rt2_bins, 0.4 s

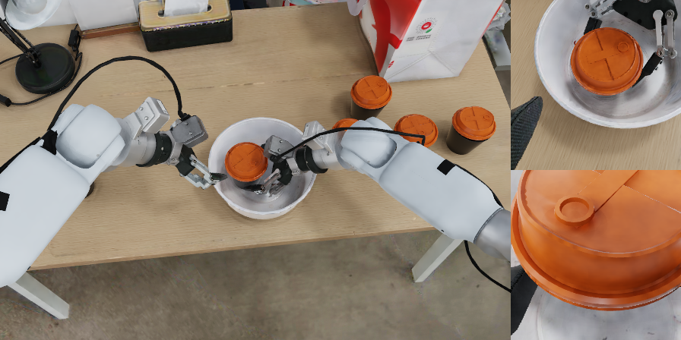R 654 3 39, 25 72 -64, 94 -33 0, 86. L 632 72 165, 23 -60 -76, -94 -35 0, 97. Camera 175 54 1004, 44 -6 -89, -13 -99 0

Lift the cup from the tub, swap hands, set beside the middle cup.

0 128 129 126 128 128 127 51 128 128 128 127 128 128 0
